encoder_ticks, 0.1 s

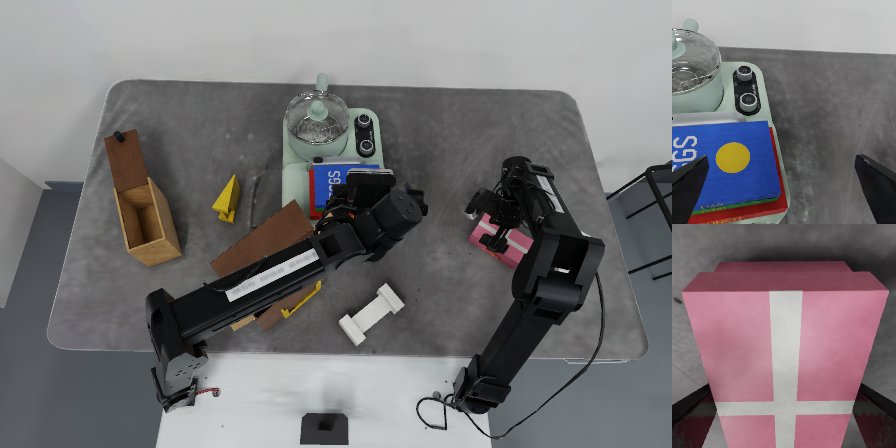R joints -14 117 88 -62 10 -66, 358 -426 44, -14 -23 -96, 81 -58 2, 75. L joints -61 111 108 -37 -38 -39, 361 -93 282, 83 -21 -51, -14 -98 17, 86. Camera 4 11 941, 39 -3 -92, 2 -100 4
1893,3384,3048,1339,2165,1296,75,1356,3312,3280,1629,1615,1608,86

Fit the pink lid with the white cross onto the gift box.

1893,3394,3036,1357,2161,1295,34,1356,3312,3280,1629,1615,1608,86
